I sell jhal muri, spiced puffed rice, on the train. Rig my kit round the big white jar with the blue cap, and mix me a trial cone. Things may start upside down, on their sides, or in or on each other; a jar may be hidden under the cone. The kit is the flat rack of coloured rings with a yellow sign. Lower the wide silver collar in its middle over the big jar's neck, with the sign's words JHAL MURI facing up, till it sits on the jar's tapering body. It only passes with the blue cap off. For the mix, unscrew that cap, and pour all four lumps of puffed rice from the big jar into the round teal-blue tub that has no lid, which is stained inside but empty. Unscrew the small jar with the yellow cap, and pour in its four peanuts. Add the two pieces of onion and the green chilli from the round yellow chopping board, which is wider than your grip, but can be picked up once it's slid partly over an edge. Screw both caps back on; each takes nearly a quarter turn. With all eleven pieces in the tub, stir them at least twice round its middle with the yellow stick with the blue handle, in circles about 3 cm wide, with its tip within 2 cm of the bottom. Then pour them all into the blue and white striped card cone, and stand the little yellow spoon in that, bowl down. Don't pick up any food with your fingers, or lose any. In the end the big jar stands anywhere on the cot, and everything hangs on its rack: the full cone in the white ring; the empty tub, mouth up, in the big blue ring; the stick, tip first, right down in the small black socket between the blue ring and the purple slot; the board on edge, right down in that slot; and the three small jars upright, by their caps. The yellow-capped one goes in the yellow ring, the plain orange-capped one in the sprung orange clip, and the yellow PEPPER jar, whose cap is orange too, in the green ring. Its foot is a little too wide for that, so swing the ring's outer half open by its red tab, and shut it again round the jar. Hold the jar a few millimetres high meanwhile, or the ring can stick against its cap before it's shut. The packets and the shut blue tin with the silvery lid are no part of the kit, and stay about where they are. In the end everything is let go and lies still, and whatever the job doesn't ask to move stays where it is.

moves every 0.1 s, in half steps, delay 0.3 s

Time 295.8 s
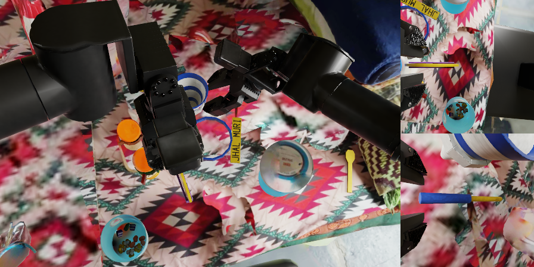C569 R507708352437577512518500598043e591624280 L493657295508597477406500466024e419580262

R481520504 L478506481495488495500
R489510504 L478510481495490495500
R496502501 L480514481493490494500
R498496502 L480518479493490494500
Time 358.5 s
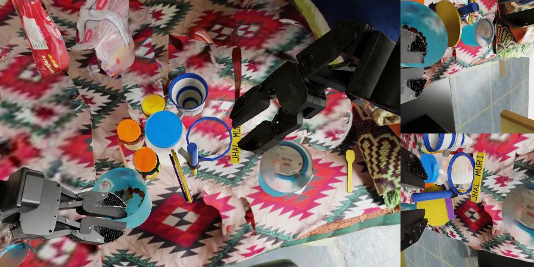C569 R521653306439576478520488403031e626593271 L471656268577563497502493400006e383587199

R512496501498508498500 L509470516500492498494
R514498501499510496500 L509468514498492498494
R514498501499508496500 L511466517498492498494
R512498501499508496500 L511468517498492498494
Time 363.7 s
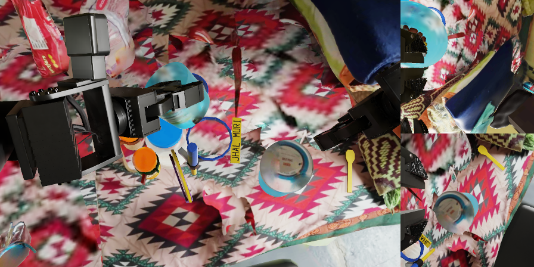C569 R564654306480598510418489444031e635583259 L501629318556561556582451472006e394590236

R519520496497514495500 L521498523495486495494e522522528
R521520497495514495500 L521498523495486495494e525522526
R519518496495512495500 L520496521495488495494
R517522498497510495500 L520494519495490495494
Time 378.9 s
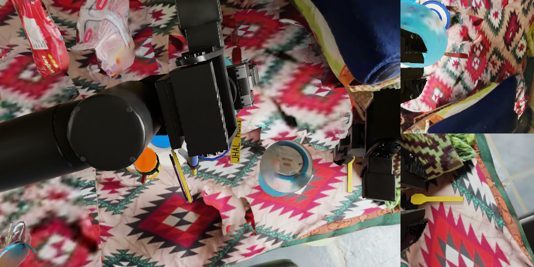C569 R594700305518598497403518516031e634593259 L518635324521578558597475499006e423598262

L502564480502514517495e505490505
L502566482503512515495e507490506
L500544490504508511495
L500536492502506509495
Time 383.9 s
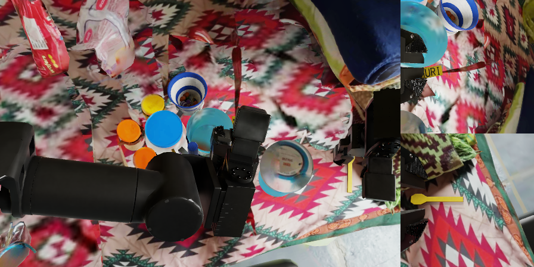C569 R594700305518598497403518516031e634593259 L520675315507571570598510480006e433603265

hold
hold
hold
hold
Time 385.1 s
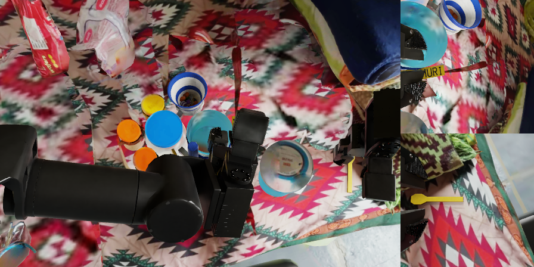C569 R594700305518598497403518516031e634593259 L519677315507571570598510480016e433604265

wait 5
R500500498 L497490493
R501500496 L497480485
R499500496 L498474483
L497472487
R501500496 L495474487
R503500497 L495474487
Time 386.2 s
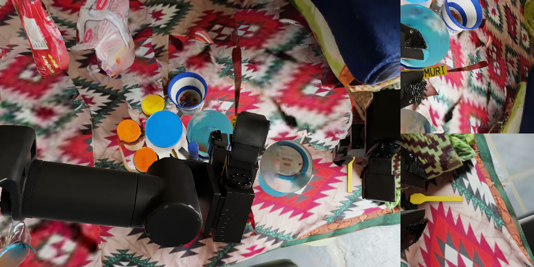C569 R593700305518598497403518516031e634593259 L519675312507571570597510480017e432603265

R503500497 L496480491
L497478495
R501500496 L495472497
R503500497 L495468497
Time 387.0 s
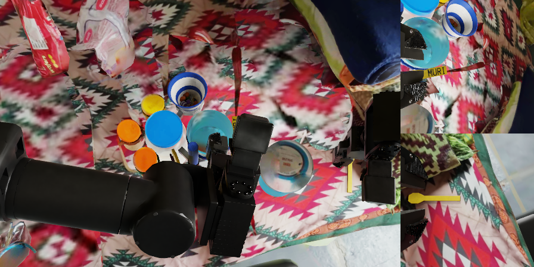C569 R593700304518598497403518516031e635593258 L518666308507571570598510480017e430600265

R503500497 L492472498e496462507
R501500496 L492470500
L492470500
R501500496 L491468502
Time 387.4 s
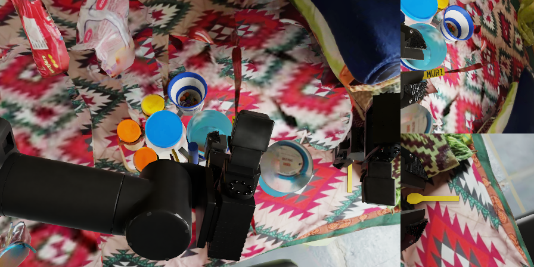C569 R593700303518598497403518516031e635593258 L517660307507571570598510481017e429595265

R503500497 L492466500e495460503
R503500497 L492466500e497454503
R503500497 L491468502
R503500497 L484474498
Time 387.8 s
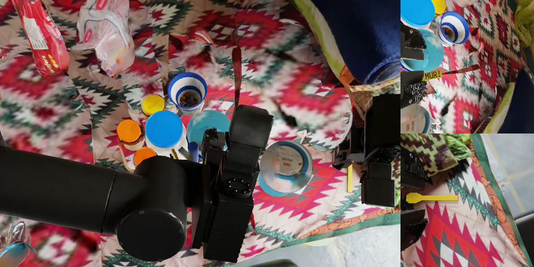C569 R593700303517598497403518516031e635593258 L516655306507572569598509480017e427590266

R503500497 L478476499
R501500496 L474478498e481456492
R501500496 L476478497e485448493
R503500495 L474478498
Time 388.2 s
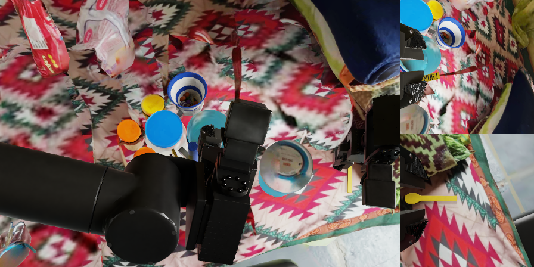C569 R593700302518598497403518516031e635593258 L513649306507571570598510480017e425583265

R503500497 L476482499
R503500497 L474490496
R501500496 L472494496e481466485
R501500496 L468496495e481460483
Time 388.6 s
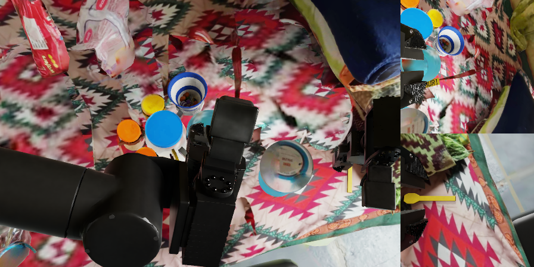C569 R593700301518598497403518516031e635592257 L509645305507571570598510480017e421576263

L464494496
R503500497 L466496494
R503500497 L468496495
R503500497 L468496495
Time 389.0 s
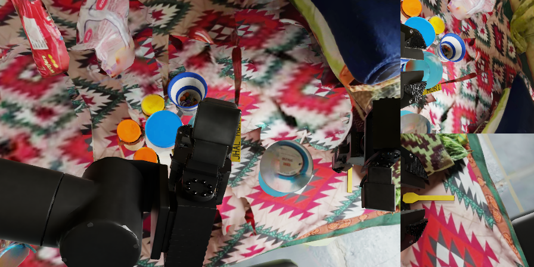C569 R592700301517598497403518516031e635592257 L504645304507571570598509480017e417572260

L478498497e489474487
R503500497 L478498497e490472488
R503500497 L474498496
R503500497 L468498495
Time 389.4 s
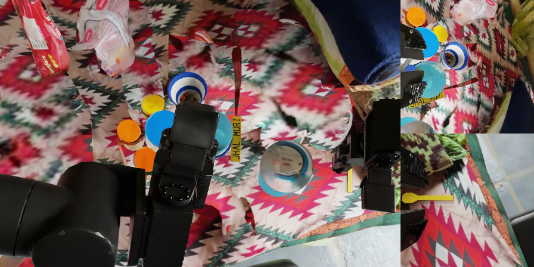C569 R592700300517598497403518516031e635592257 L499644303507571570598509480017e412570256

R503500497 L468498495
R503500497 L468498495
R503502497 L468498495
L468498495
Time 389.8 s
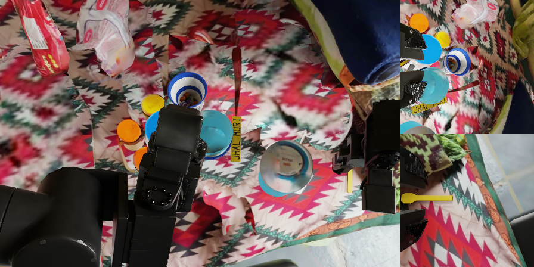C569 R592700300517598497403518516031e636592257 L494644301507571570598510480017e409567253

R501500496 L474498496
L474498496
L473498494
R503500497 L468498495
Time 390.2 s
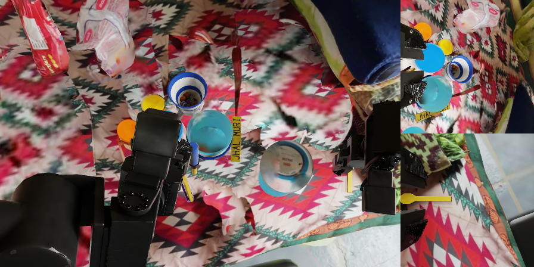C569 R592700299518598497403518516031e636592256 L487644300507571570598510480017e403567247

R503500497 L468500495
R501500496 L468498495
L469498493
R501500496 L468498495
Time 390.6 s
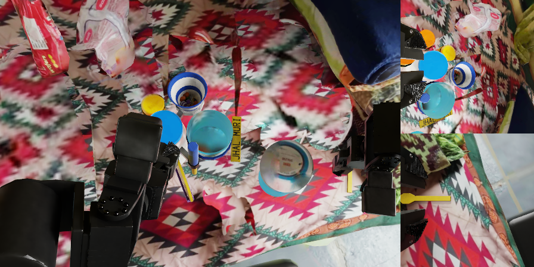C569 R592700299518598497403518516031e636592256 L482645299507571570598510480017e398567241

L474498496
L476502497
R502500498 L475504494
R503500497 L471506493
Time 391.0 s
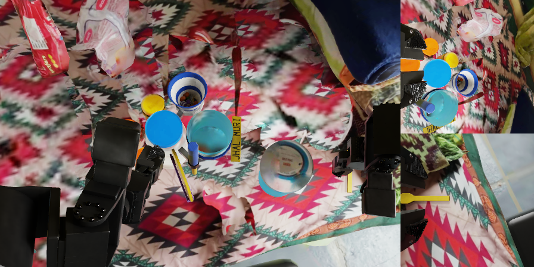C569 R592700298518598497403518516031e636592256 L476645298507571570598510480017e394568234

R501500496 L471506493
R499500496 L470506495
L470506495
R500500498 L470504495
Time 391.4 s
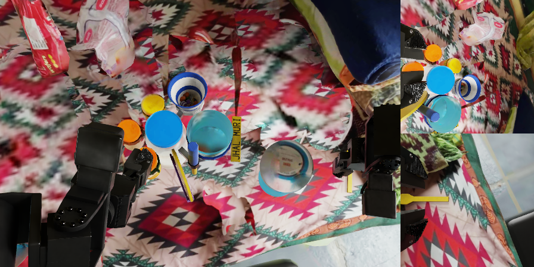C569 R592700298518598497403518516031e636592256 L471646296507571570598510480017e390569227

R500500498 L479502495e487518468
L480506496e488522471
R501500496 L479512495
L475514494
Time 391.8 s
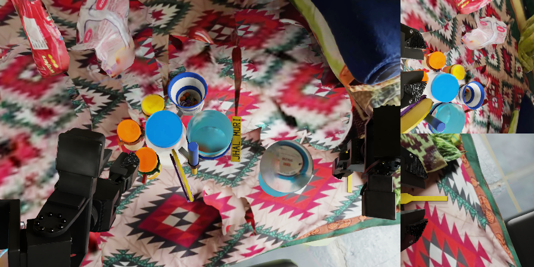C569 R592700297518598497403518516031e636591255 L466647295507571570598510480017e387572220

R500500498 L473516494
R500500498 L473516494
R498500498 L473516494
R499502496 L475514494
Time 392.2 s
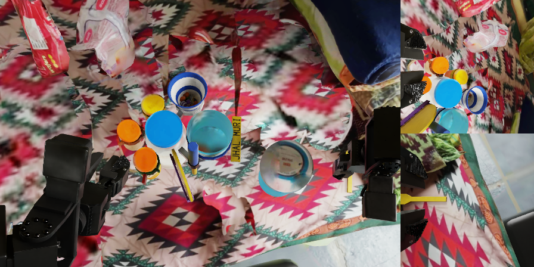C569 R592700297518598497403518516031e637591255 L462650294507571570597510480017e385575213

L478510497
L480510498
L482510498
R500500498 L482510498
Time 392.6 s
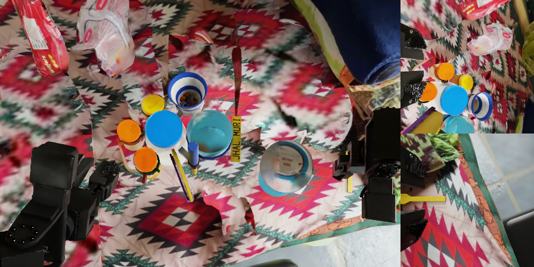C569 R592700296518598497403518516031e637591255 L458652293507571570597510480017e384578207

L484510496
R498500498 L484510496
L486508497
L488508497
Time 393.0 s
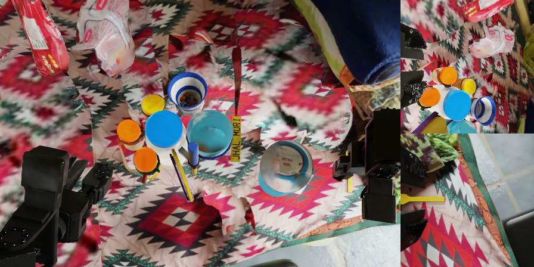C569 R592700296518598497403518516031e637591255 L454655292507571570598510480017e383580203

L490508498
L490508498
R500500498 L490508498
L490506498
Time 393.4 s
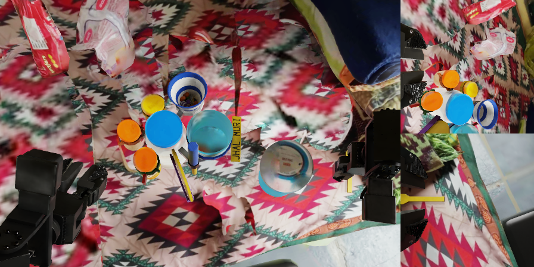C569 R592700296518598497403518516031e637591255 L452656292507571570598510480017e383581200

L491506496
L491506496
R500500500 L490506498
R500500498 L490508498
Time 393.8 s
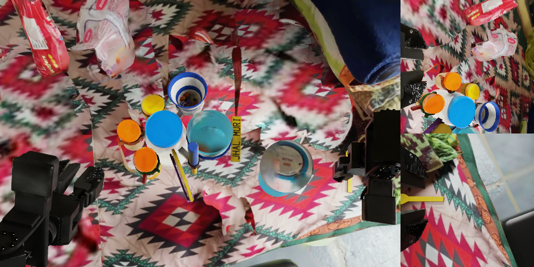C569 R592700295518598497403518516031e637591255 L450657292507571570598510480017e383582197

L490508498
L491508496
L490506498
L494504499
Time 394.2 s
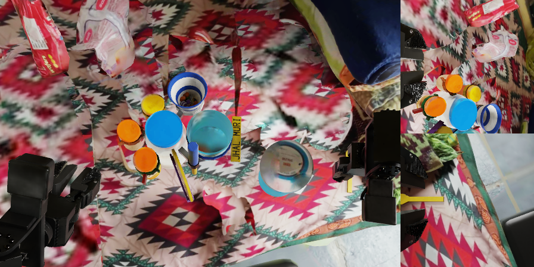C569 R592700295518598497403518516031e637591255 L448658291507571570598510480017e383583195

hold
hold
hold
R500508500
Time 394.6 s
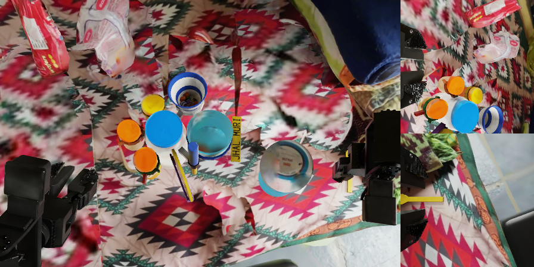C569 R592700295518598497403518516031e637591255 L447659291507571570598510480017e383584194

R502516500
R502520498
R502518498
R502516498
R502516500500498500500
R502514500
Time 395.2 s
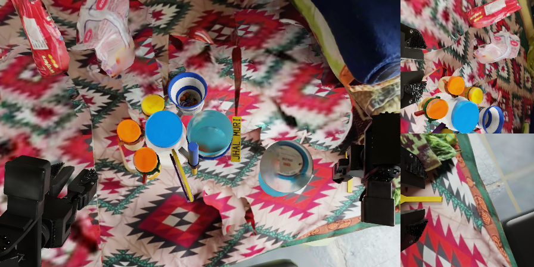C569 R593703295518598497403518516031e636592255 L447659291507571570598510480017e383584194

R502512498
R502512498
R500512500
R500510500
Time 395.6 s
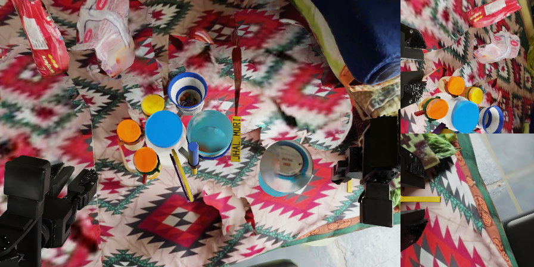C569 R593706295518598498403518516031e636593256 L447659291507571570598510480017e383584194

R500510500
R502510498
R502510498
R502510500
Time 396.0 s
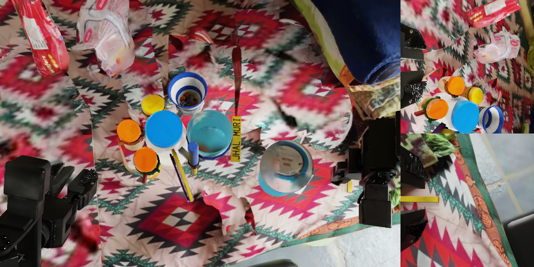C569 R594708295518598498403518515031e636594256 L447659291507571570598510480017e383584194

R500512500
R500512500
R500510498
R500506500
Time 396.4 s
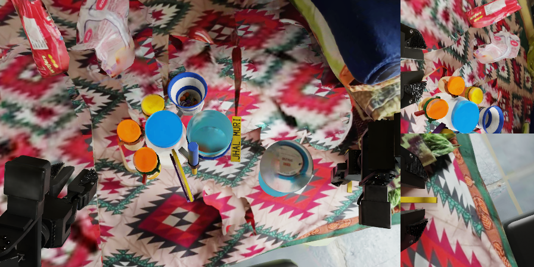C569 R594710295518598498403518515031e635595256 L447659291507571570598510480017e383584194

hold
hold
hold
R500504502
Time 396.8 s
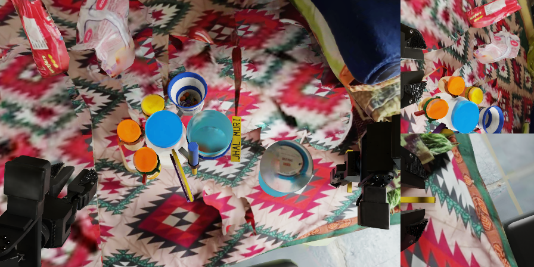C569 R594711295518598497403518515031e635595257 L447659291507571570598510480017e383584194

R500508500
R500508500
R500508500
R502508500
R500500500
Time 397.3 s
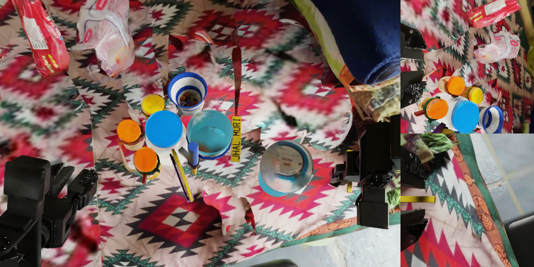C569 R594712295518598497403518515031e635596257 L447659291507571570598510480017e383584194

hold
R500498500
R500496498
R500496498
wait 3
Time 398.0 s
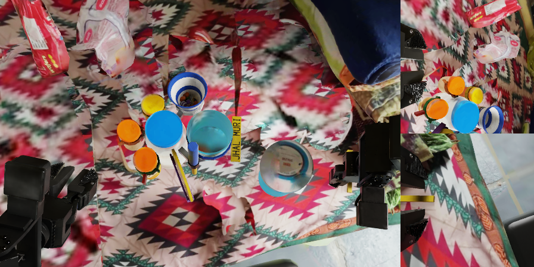C569 R594713295518598498403518515031e635596257 L447659291507571570598510480017e383584194

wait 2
R500498502500500500469
R500498502500500500469
R500500502500500500477
R500500502500500500492
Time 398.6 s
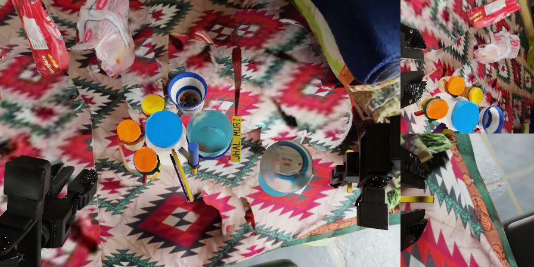C569 R594712295518598497403518515027e635596257 L447659291507571570598510480017e383584194

R500500502500500500492
R500500502500500500492
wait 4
R496460501
R493420503500502502492
R480400514499504506492
R468400515494506507492
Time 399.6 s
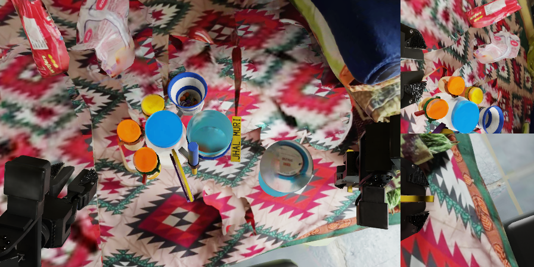C569 R594711294518598497403518515009e635595257 L447659291507571570598510480017e383584194

R454398520494508509492
R449398525492512510492
R447398527491512512492
R444400530492512510492
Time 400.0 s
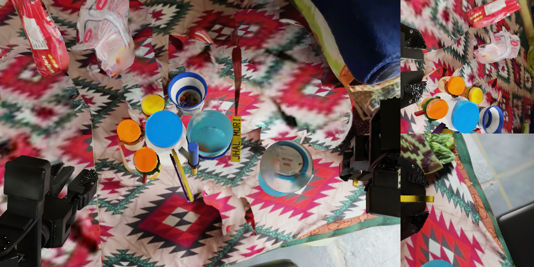C569 R589692295514599491403516519009e637589255 L447659291507571570598510480017e383584194

R444400528492514510492
R444400528491514512492
R447400527490514510492
R447400527490514510492e481508531
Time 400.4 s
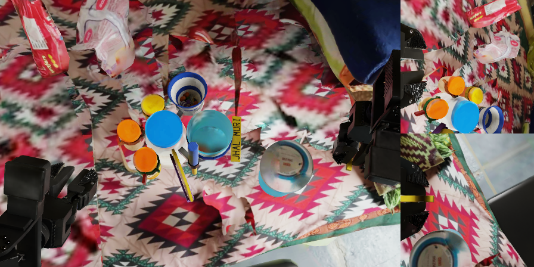C569 R577669299504598480404509528009e635587258 L447659291507571570598510480017e383584194

R440410530489516512492e476510535
R434424528487518513492
R450454522490512510492
R467478517494508507492
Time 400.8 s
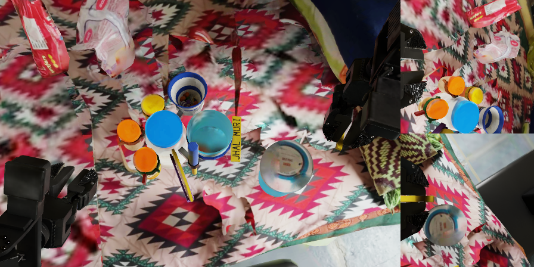C569 R565649304494596471407505537009e632588264 L447659291507571570598510480017e383584194

R477492511495508505492
R473492510495508505492
R473492510494508507492
R473492510494508507492e488488516
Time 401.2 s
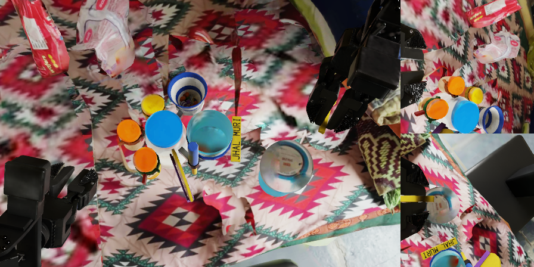C569 R557643307486593466410502543009e628589270 L447659291507571570598510480017e383584194

R479492510495506503492e491484512
R479496510495506503492
R475500509493508505492
R475502511493508505492
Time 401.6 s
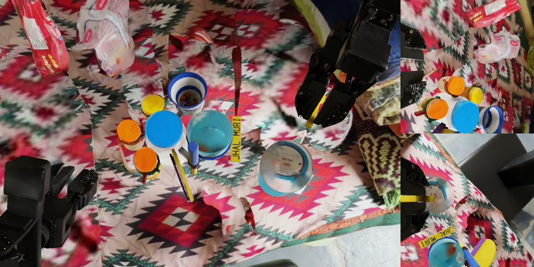C569 R551641309480591464412500547009e625589273 L447659291507571570598510480017e383584194

R473504510493508505492
R473504510493508505492
R474504508493508505492e487492513
R472504508492508506492e487490513
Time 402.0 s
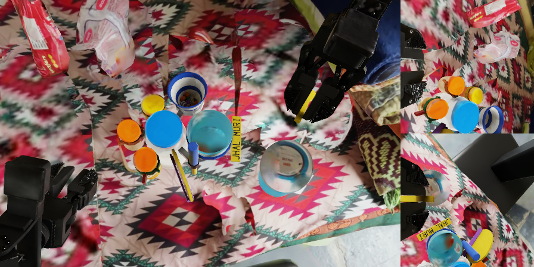C569 R547640311476589461414499551009e623588275 L447659291507571570598510480017e383584194

R484502507495504503492
R484502507495504503492
R477500509495506503492
R473502510493508505492
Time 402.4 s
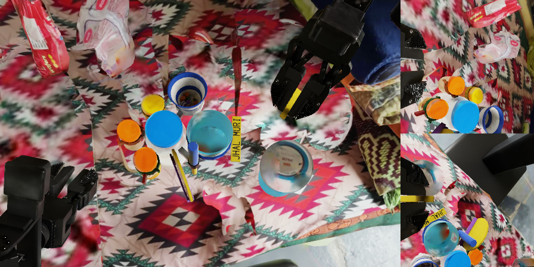C569 R541641312470586458416498555009e620588278 L447659291507571570598510480017e383584194

R473502510492508506492
R473504510493508505492
R473504510493508505492e487494511
R471502510493508505492e487492511
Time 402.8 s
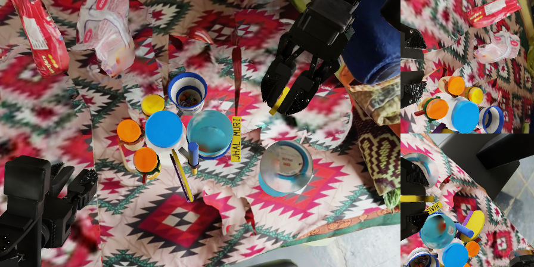C569 R536640314466583456419497558009e618588280 L447659291507571570598510480017e383584194

R486502509496506501492
R484502507495506503492
R477502509495506505492
R474504508493508505492
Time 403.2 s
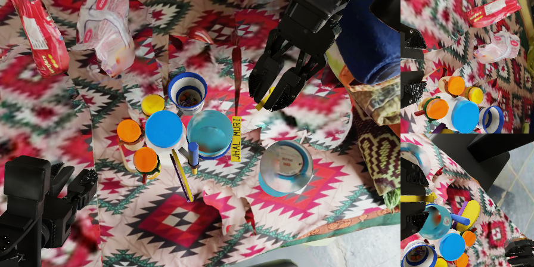C569 R530640316461579454422498562009e614588283 L447659291507571570598510480017e383584194

R474504508493508505492
R473504510492508506492
R471504510492508506492
R473504510493508505492
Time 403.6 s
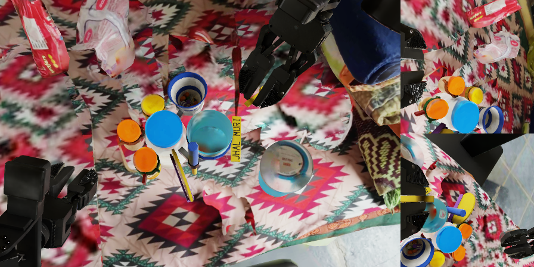C569 R526640317456576453424497565009e612589284 L447659291507571570598510480017e383584194

R484502507495506503492
R484502507495506503492
R477504509493506505492e488498508
R471504510493506505492e483498511
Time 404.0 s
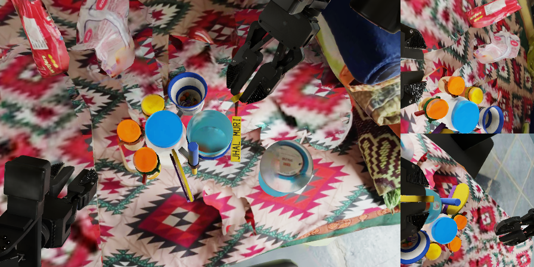C569 R520640319451572451428497569009e609590286 L447659291507571570598510480017e383584194

R475504511495508503492
R475502511493508505492
R473502510493508505492
R473506510493508505492
